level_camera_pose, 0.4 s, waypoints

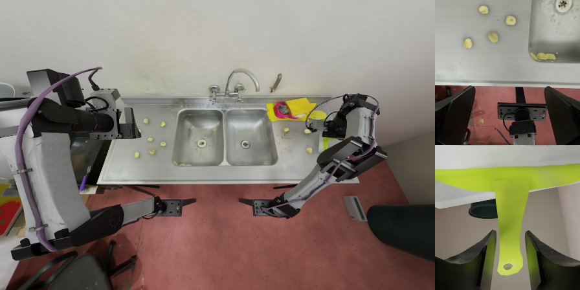R 657 598 296, 42 90 -6, 28 -7 96, 36. L -346 415 213, -3 88 48, 100 2 2, 87. Camera 883, 0 93 38, 100 0 0
R664649324542590494528493596036 L414604303497588548600502502087

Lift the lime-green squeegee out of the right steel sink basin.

R667662325544589493525496597000
